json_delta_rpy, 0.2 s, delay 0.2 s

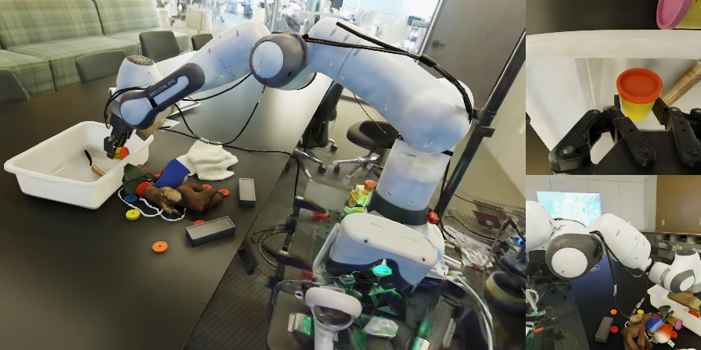R 846 -114 62, 36 -1 -93, -12 99 -6, 43. Camera 182 641 604, 17 -83 -52, -95 -28 14

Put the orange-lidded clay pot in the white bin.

{"arm": {"position": {"x": -0.1, "y": 0.4, "z": -3.6}, "grip": 0.03}}
